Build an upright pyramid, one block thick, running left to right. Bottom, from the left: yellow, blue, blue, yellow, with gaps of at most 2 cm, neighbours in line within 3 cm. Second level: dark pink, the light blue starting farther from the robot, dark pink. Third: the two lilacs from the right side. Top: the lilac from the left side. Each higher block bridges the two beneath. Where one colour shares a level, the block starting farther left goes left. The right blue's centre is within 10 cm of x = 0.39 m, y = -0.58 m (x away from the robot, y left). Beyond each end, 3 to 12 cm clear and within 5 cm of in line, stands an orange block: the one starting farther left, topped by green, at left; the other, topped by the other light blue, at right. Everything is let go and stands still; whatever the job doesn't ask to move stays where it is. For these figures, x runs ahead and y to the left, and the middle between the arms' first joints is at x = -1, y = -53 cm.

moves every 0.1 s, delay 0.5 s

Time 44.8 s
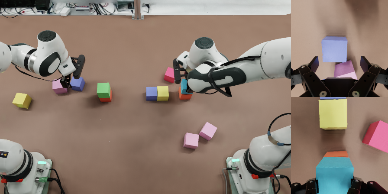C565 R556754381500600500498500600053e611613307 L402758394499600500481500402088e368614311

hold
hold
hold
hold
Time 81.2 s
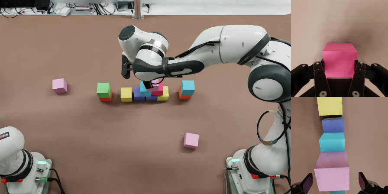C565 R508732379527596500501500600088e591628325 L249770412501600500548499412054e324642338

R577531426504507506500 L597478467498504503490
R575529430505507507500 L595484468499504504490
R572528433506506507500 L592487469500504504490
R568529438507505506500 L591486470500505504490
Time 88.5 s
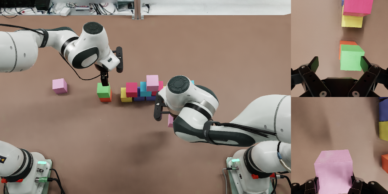C565 R534736334514599503511495599055e611611275 L443741387498600499508499400088e375615310

R422474563495500501490 L412512499502497498500
R423477564495501501490 L418520499502497498500
R428498568496502500490 L436531497501498498500
R434520573497502500490 L452538496
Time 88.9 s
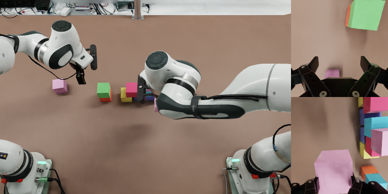C565 R516722348515599504502496600055e605612293 L414742390498600498514499401088e369612302

R458557561497503499490 L471538496
R482587548497504499490 L482537497
R501595533497504498490 L490527498
R511589524500504499490 L493517499
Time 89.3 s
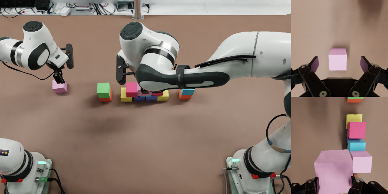C565 R496707362513599503496497600055e596620313 L388747392499600499518499402088e365611300

R513572518501503499490 L494508499
R513558515502503499490 L494503499
R510542514503503499490 L494502500
R505532514503503500490 L494502500
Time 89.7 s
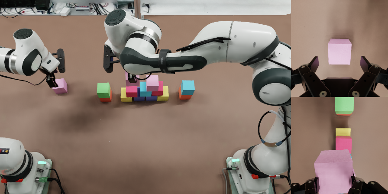C565 R488722374513599499496502600055e588630327 L381757392500600499519499402088e364612304

R503527514503504500490 L494502500
R503525515503504500490 L494502500
R503524515503504500490 L494502500
R504524515503504500490 L494502499
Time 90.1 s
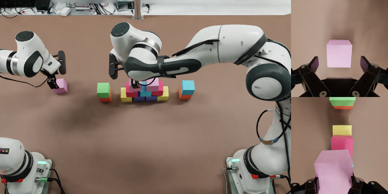C565 R491733375514599498495502600055e587633330 L381758391500600498519498402088e364612306

R504524515502504500490 L496502498
R504524514502504499490 L498502497
R504524514502504499490 L499502497
R504524514502504499490 L499502497
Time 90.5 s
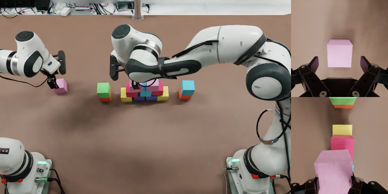C565 R491734375514599498495502600055e588633330 L381758392500600499518499402088e363612306

R504524514502504499490 L499502497
R504524514502504499490 L500501497
R502523511502504500490
R499519507
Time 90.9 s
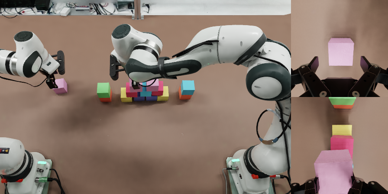C565 R491734375514599498495502600055e588633330 L380758392500600499517499402088e363612306

R497513503
R497506502
R497502501
R497501501
R497501501
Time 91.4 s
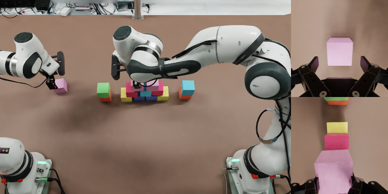C565 R492739378515599500498500600055e587634332 L380759391500600499517499402088e363612306

R498501501
R498501501
R498501500
R498501500
R498501500
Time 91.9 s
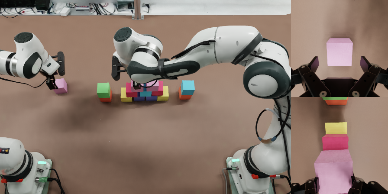C565 R492739378514599500498500600055e587635332 L380759391500600499517499401088e363612306

R498501500
R498501500
hold
hold
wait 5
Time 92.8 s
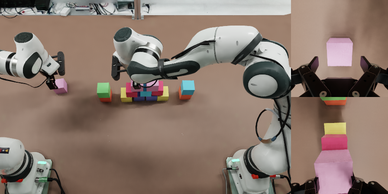C565 R492740378514599500499500600055e587635332 L380759391500600499517499401088e363612306

hold
hold
hold
R507501499
R512501499
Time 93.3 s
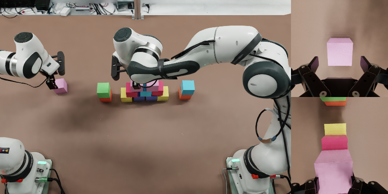C565 R491740378514599500499500600055e587635333 L380758392500600500517500401088e363612306

R512501499 L500513500
R512501498 L500525501
R511500498 L500535503
R509499498 L501543505
R509499498 L502541506
R509499498 L502536507
R509498498 L501526508499499499460
R509498498 L500518509500499499460
